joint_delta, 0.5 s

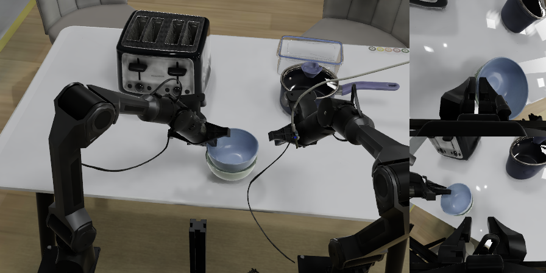R joints 19 67 -45 18 34 -9, 271 -158 159, 47 36 -80, 39 -91 -17, 30. L joints -39 103 -60 8 18 -43, 330 33 82, 48 -34 -81, -19 -94 28, 4. Camera -659 -40 1020, 73 6 -68, 9 -100 0

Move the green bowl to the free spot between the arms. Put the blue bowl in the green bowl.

R500500500500500500501 L499502506496499501496
